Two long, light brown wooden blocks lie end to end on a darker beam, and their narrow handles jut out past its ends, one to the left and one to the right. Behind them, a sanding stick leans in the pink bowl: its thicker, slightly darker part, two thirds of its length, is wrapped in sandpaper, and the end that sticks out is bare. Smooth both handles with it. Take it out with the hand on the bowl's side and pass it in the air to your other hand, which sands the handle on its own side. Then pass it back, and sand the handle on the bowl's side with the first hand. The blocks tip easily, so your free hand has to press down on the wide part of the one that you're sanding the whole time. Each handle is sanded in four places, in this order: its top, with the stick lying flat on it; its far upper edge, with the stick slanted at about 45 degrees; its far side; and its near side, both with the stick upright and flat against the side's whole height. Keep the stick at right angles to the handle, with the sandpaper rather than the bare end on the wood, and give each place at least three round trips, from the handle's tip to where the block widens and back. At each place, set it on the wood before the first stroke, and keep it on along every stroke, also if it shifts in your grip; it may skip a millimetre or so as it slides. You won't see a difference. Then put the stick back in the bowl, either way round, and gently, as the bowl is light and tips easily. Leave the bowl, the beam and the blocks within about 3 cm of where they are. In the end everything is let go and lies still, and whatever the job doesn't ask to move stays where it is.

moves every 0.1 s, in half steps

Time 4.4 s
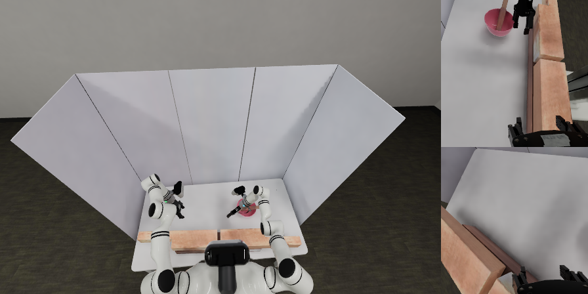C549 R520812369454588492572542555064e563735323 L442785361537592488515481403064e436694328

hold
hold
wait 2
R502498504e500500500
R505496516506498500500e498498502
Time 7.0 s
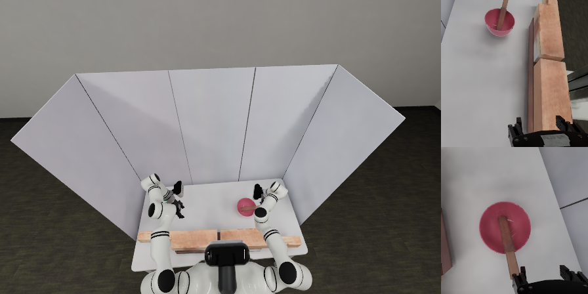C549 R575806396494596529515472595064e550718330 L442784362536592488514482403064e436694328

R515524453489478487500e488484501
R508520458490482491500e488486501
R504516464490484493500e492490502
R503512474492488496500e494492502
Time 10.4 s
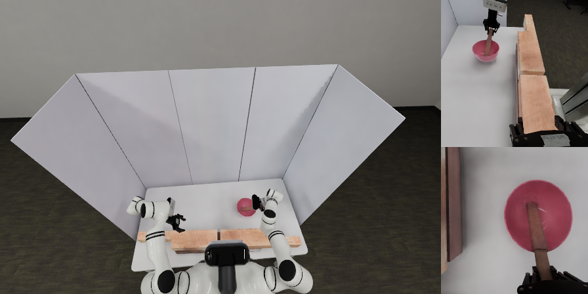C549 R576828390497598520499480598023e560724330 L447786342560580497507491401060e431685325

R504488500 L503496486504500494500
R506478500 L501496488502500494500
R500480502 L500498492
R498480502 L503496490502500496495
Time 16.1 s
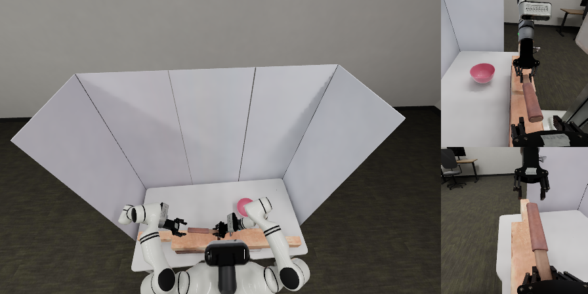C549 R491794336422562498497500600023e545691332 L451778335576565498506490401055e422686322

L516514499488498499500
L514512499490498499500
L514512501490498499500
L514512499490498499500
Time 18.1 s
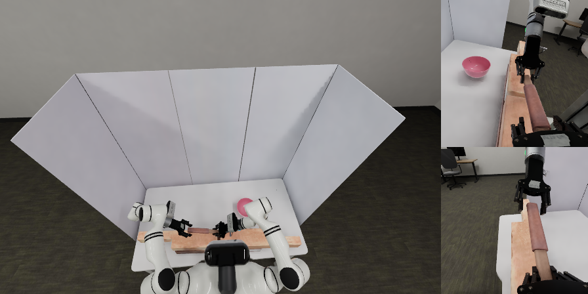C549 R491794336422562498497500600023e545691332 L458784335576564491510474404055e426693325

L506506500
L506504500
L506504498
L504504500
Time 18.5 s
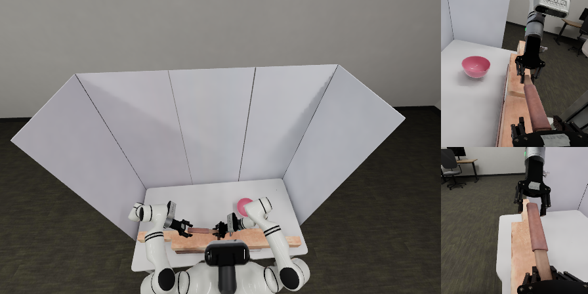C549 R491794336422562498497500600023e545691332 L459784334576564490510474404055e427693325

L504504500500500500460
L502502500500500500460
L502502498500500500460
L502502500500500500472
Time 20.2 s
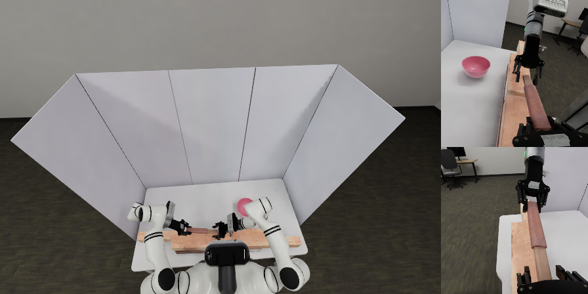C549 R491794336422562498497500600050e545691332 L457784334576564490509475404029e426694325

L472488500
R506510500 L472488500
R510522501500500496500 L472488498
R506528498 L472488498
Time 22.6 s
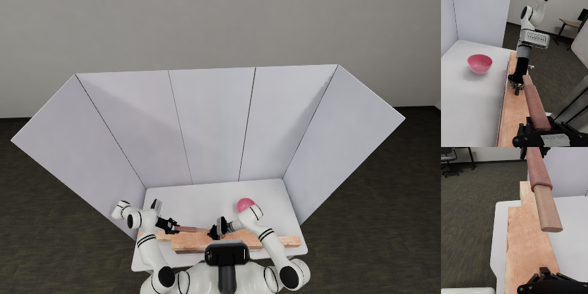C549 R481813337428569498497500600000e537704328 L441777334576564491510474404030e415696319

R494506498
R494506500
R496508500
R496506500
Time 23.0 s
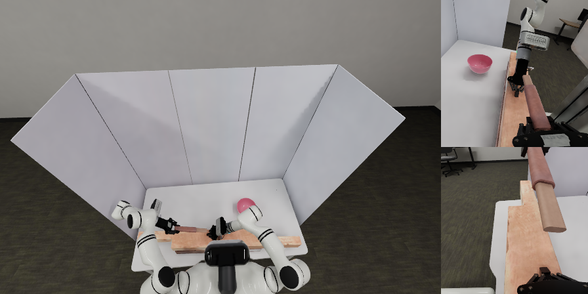C549 R480815337428569498497500600000e537705328 L441777334576564491510474404030e415696319

R498506500e510498505
R498506500500500498500e510498507
R502506502
R500502504
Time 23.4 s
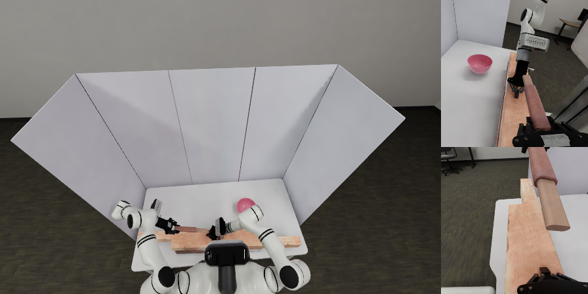C549 R480816337429570498496500600000e538706328 L441777334576564491510474404030e415696319

R500504502
R500506500
R500506498
R500506498
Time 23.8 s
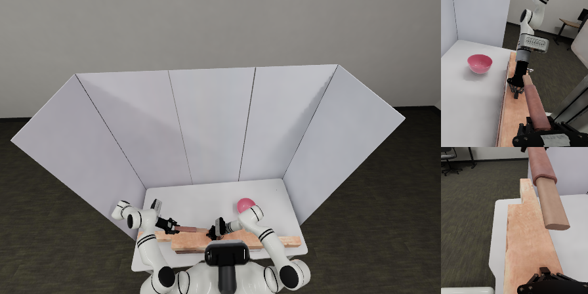C549 R480816337428570498497500600000e538706328 L441777334576564491510474404030e415696319

R500506500
R500506500498500498500
R500506498
R500508498e510500505
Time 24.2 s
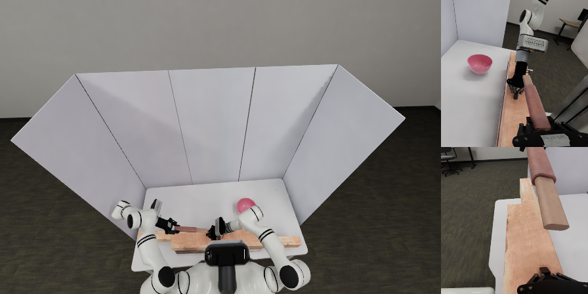C549 R479817337428570497497500600000e538707328 L441777334576564491510474404030e415696319

R502508498e510500505
R508508500
R508506500
R508506500
R508508498
R508506498
R508506500
R508506500
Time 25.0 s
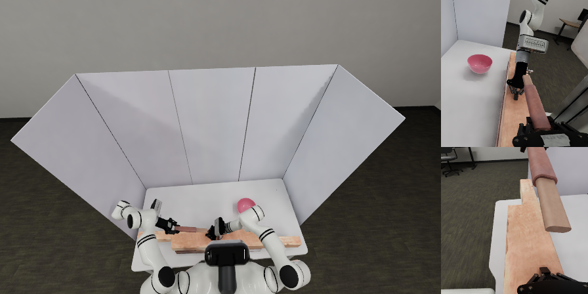C549 R478817337428569497497500600000e539707329 L441777334576564491510474404030e415696319

R506506500
R506506500
R506506500
R506506500
R506506500
R506506500 L500502500500498498490e498502498
R506506500 L502508506502490494490e490512493
R506506500 L503516514505480488490e483524487
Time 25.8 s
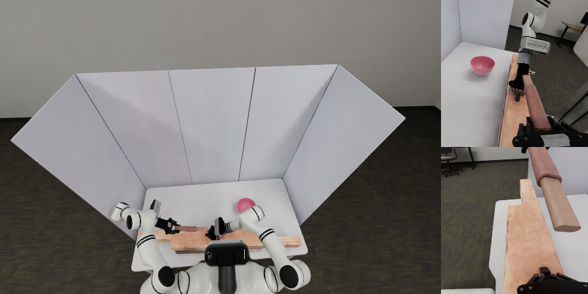C549 R478817337428569497497501600000e539707329 L441778335579561495514475404030e413698318

R506506500 L499526522509470484490e473536480
R506506500 L489536525509460482490e467546472
R506506500 L474540531509450482490e464554462
R506506500 L452544529511444485490e460558454
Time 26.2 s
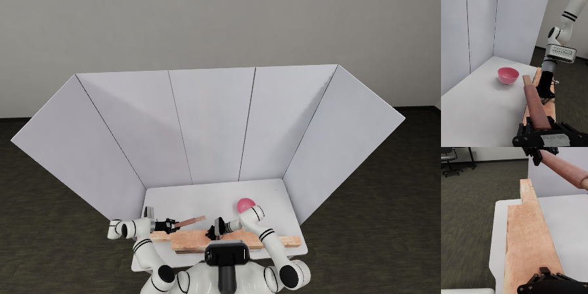C549 R478817337428569497497501600000e539707329 L438784342583550525540480410030e407707311

R506506500 L428550526513436489490e459560444
R506506500 L403556515510430493490e462560434
R506506500 L378558499508428498490e464558426
R506506500 L359558478506426504490e468552422
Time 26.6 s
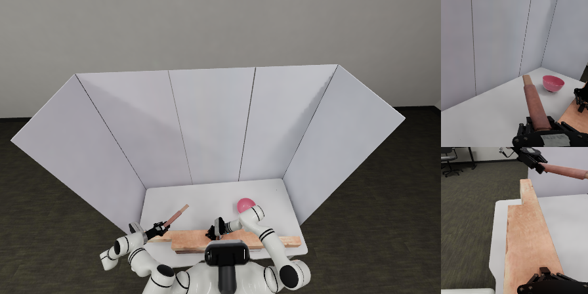C549 R478817337428569497497501600000e539707329 L416794346561543567578486439030e399718298

R506506500 L346558454504426508490e474548418
R506506500 L344554431501430510490e479544417
R506506500 L352548414497436512490e484536421
R506506500 L369540407495444514490e490526431
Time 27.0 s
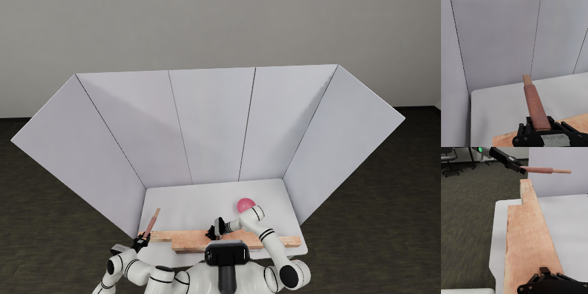C549 R478817337428569497497501600000e539707329 L384803332519545587598494482030e395726283

R506506500 L391530410495454514490e495520442
R506506500 L420522426495466512490e498514456
R506506500 L455514451498480506490e500510472
R506506500 L485508479500492502490e501506488
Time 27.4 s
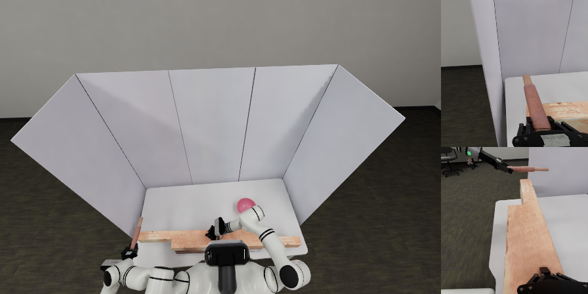C549 R478817337428569497497501600000e539707329 L370806320498548588600500503030e394728275

R506506500 L498504494
R506506500
R506506500
R506506500
R506506500
R506506500
R506506500
R506506500
R506506500
R506506500
R506506500
R506506500
R506506500
R506506500 L500510500
R506506500 L500520498
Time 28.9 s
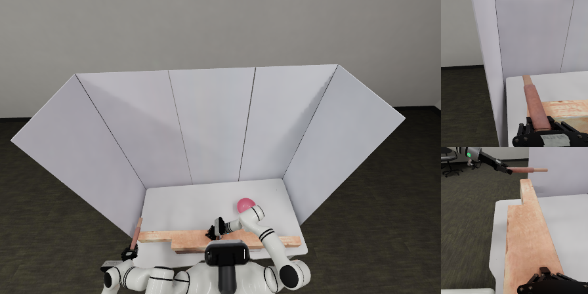C549 R478817337428569497497501600000e539707329 L370808320497547588600501503030e395730274

R506506500 L502526498
R506506500 L502526498498500498490
R506506500 L502526498
R506506500 L502524498498500500490
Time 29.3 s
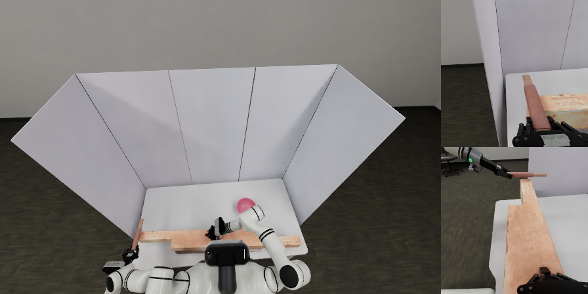C549 R478817337428569497497501600000e539707329 L370813319497548588600500503030e397733271

R506506500 L502518498
R506506500 L500512500
R506506500 L500506500
R506506500 L502504500
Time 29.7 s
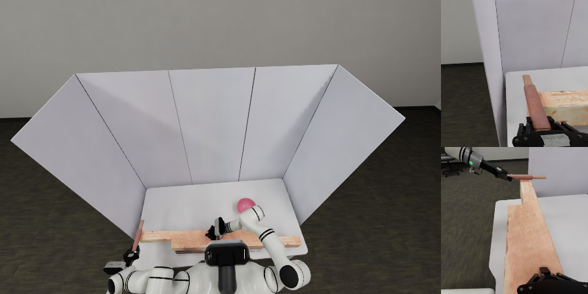C549 R478817337428569497497501600000e539707329 L370815319497548587600500503030e398735269

R506506500
R506506500 L502500500
R506506500 L512500499
R506506500 L524502499
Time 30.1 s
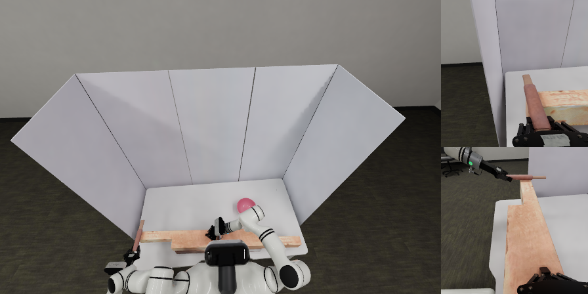C549 R478817337428569497497501600000e539707329 L372816319497549587600500504030e398735271

R506506500 L530500502
R506506500 L532498506498500500490
R506506500 L530496506
R506506500 L528496506
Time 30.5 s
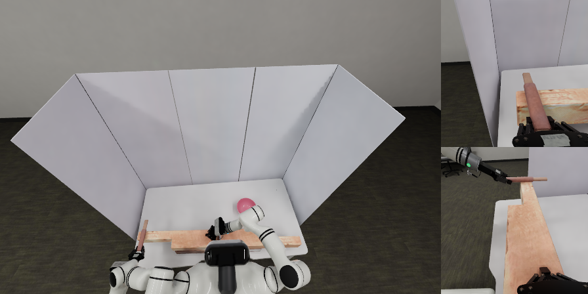C549 R478817337428569497497501600000e539707329 L378816319496550587600501504030e398734275

R506506500 L528496506500502498490
R506506500 L522496505
R506506500 L522496505
R506506500 L526498503
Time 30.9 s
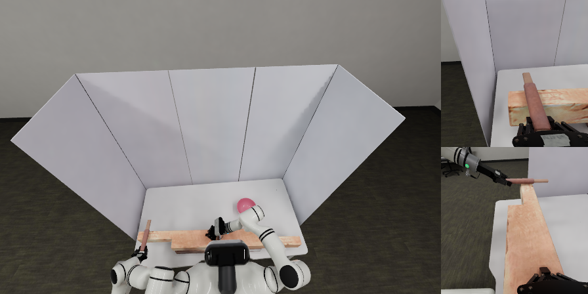C549 R478817337428569497497501600000e539707329 L383816319497550586600500503030e398733278

R506506500 L530496506
R506506500 L530496506500500500490
R506506500 L530498506
R506506500 L530498506
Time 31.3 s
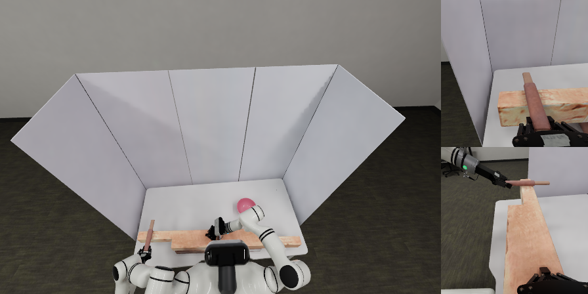C549 R478817337428569497497501600000e539707329 L389816319497551586600501503030e399734280

R506506500 L532498506
R506506500 L532496506
R506506500 L522496505
R506506500 L520496505
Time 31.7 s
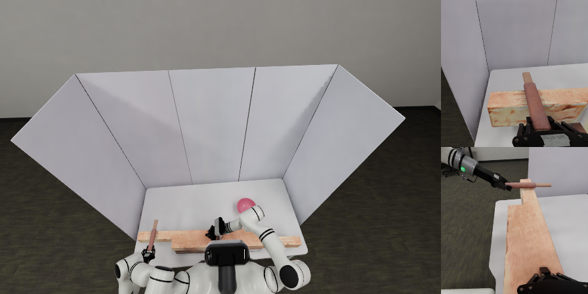C549 R478817337428569497497501600000e539707329 L394816320497551586600500503030e400734282

R506506500 L524498505
R506506500 L530498506
R506506500 L530496504
R506506500 L532496504
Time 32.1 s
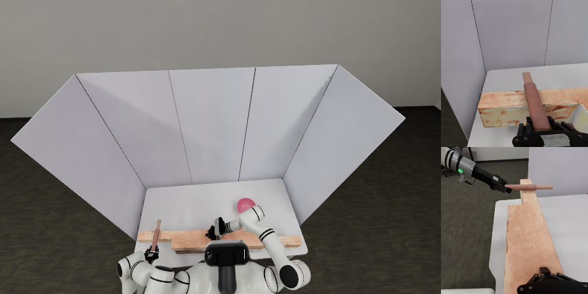C549 R478817337428569497497501600000e539707329 L399816320497551586600501503030e401735284

R506506500 L530498506
R506506500 L530498506500500498490
R506506500 L530498506
R506506500 L522496505
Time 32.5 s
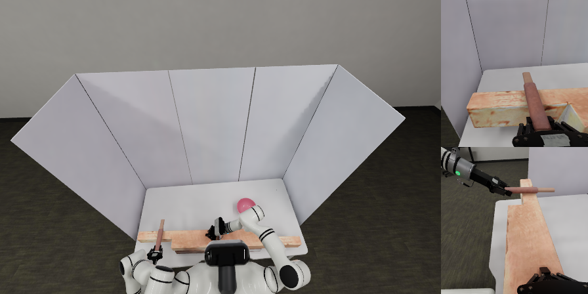C549 R478817337428569497497501600000e539707329 L405816320497551586600500503030e403736285

R506506500 L522496503
R506506500 L524498503
R506506500 L530498506
R506506500 L530498506
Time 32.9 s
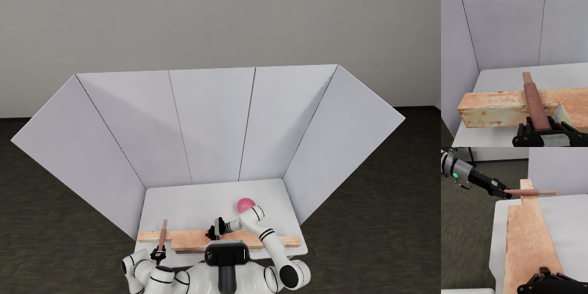C549 R478817337428569497497501600000e539707329 L410816320497551586600500503030e405738286

R506506500 L532496504
R506506500 L530496504
R506506500 L530498504
R506506500 L530498506500500500490
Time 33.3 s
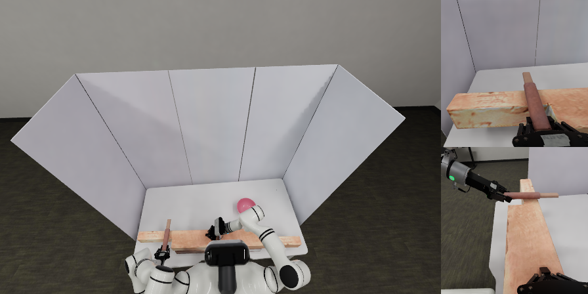C549 R478817337428569497497501600000e539707329 L416816320497551586600500503030e406739287

R506506500 L522498503
R506506500 L496498504e488492495
R506506500 L476500503e480486491
R506506500 L476500499
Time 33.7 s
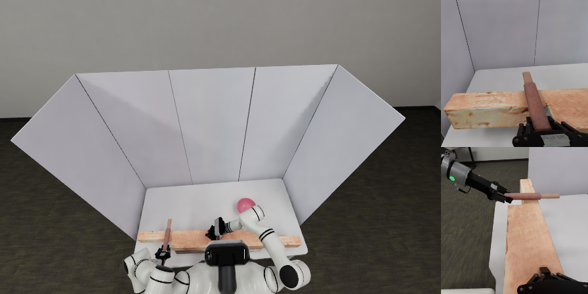C549 R478817337428569497497501600000e539707329 L416816321498551586600500503030e406738287

R506506500 L478498499
R506506500 L474498499
R506506500 L466498498498500502490
R506506500 L466498500
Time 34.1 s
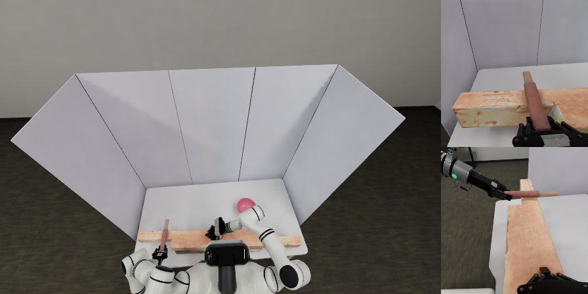C549 R478817337428569497497501600000e539707329 L411816320498552585600499503030e404737286

R506506500 L466498500
R506506500 L466498500
R506506500 L466498500
R506506500 L472498500
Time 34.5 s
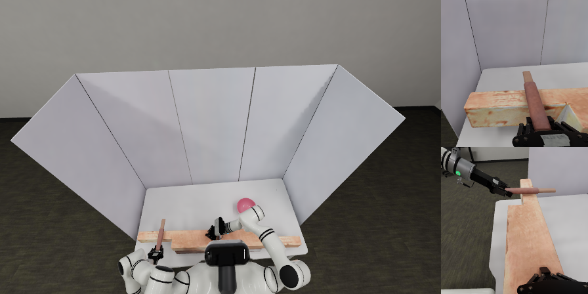C549 R478817337428569497497501600000e539707329 L406816320498552585600499503030e402735285

R506506500 L474498499
R506506500 L472498498
R506506500 L466496498
R506506500 L466496500
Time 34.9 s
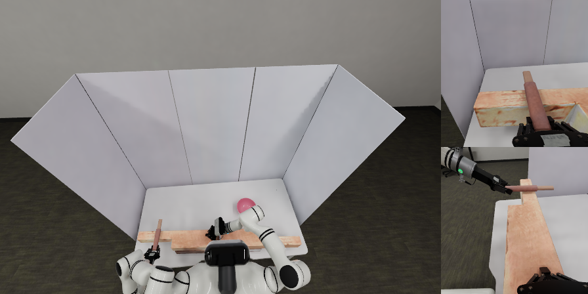C549 R478817337428569497497501600000e539707329 L400816320498552585600500503030e400734284

R506506500 L466498500
R506506500 L468498498
R506506500 L468498498
R506506500 L474498499498500502490
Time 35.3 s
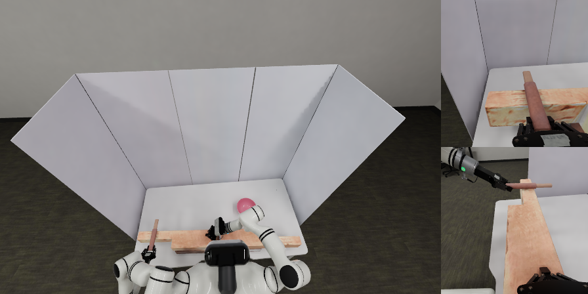C549 R478817337428569497497501600000e539707329 L394816320497552585600500503030e399733283

R506506500 L474496499
R506506500 L470498500
R506506500 L466498500
R506506500 L468498498
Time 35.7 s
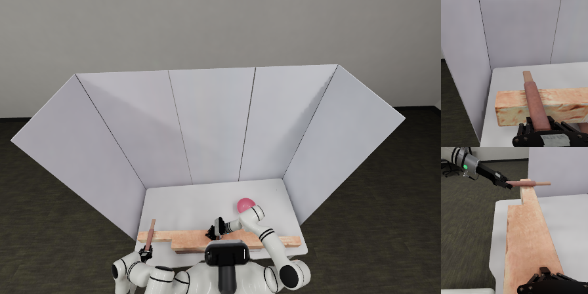C549 R478817337428569497497501600000e539707329 L388816320497553585600500503030e398731282

R506506500 L468498498
R506506500 L468498498
R506506500 L468498498
R506506500 L474498499
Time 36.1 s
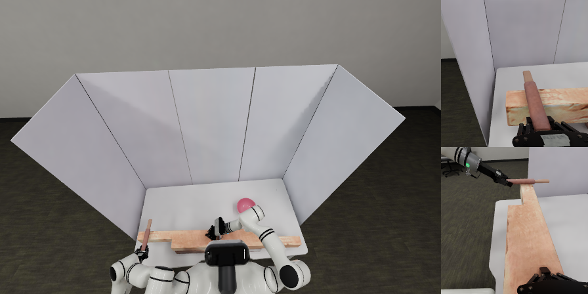C549 R478817337428569497497501600000e539707329 L383816320497553585600500503030e397731280

R506506500 L474496497
R506506500 L470496498498500500490
R506506500 L466498498
R506506500 L468498498
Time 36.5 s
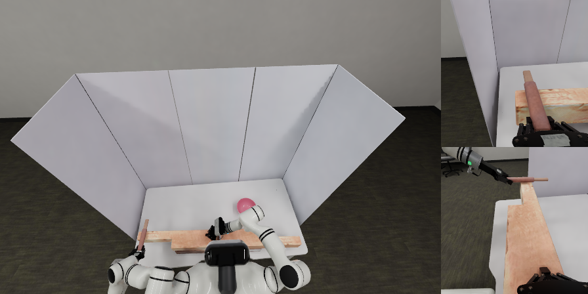C549 R478817337428569497497501600000e539707329 L377816320497554584600500503030e396731278

R506506500 L470498496
R506506500 L468498498
R506506500 L466498498
R506506500 L474498497
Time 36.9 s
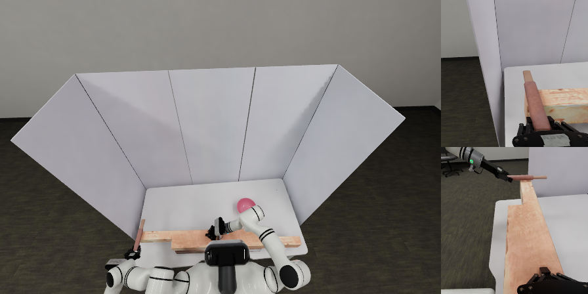C549 R478817337428569497497501600000e539707329 L372816320497554584600500503030e396731275

R506506500 L500498498498500502490
R506506500 L522498499
R506506500 L518496503
R506506500 L516496505
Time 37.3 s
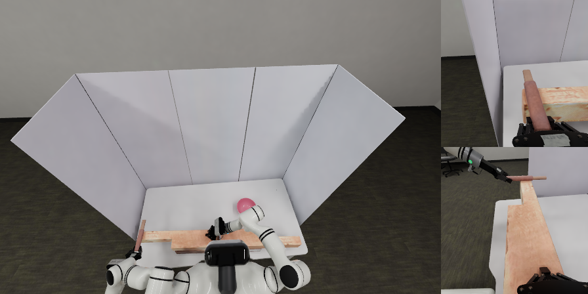C549 R478817337428569497497501600000e539707329 L373816319497555584600500504030e396730276

R506506500 L522496503500502500490
R506506500 L528496506
R506506500 L528496506
R506506500 L528496506
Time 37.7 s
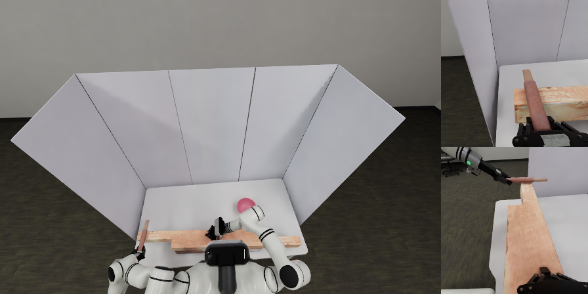C549 R478817337428569497497501600000e539707329 L379816319497555583600501503030e396730279

R506506500 L530496506500500500490
R506506500 L530496506
R506506500 L524496505
R506506500 L524496505
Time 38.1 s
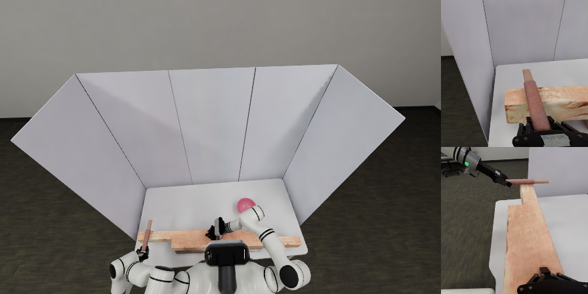C549 R478817337428569497497501600000e539707329 L385816319497556583600501503030e397729282

R506506500 L528496506
R506506500 L530496506
R506506500 L530498506
R506506500 L530498506
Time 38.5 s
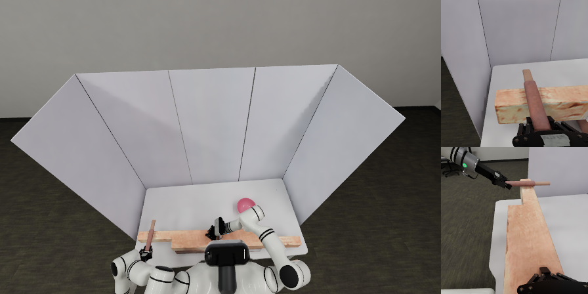C549 R478817337428569497497501600000e539707329 L390816319497556583600501503030e398730284

R506506500 L532496506500500498490
R506506500 L530496506
R506506500 L524496507
R506506500 L524498505
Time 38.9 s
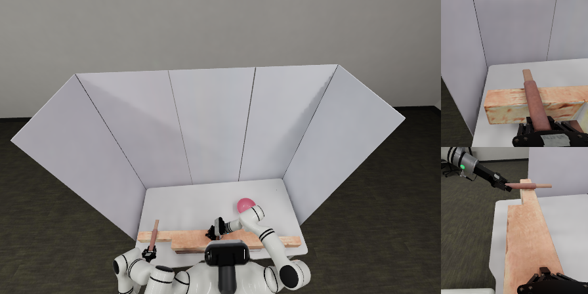C549 R478817337428569497497501600000e539707329 L396816319497556583600500503030e399730286

R506506500 L528498506
R506506500 L530498506
R506506500 L530496506
R506506500 L530496504
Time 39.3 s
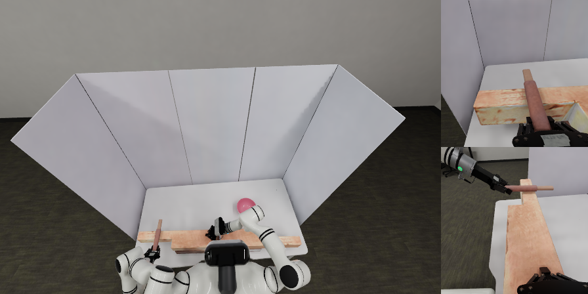C549 R478817337428569497497501600000e539707329 L402816320497556583600500503030e400732287

R506506500 L530498504
R506506500 L530498506
R506506500 L524498505
R506506500 L522496505500500500490
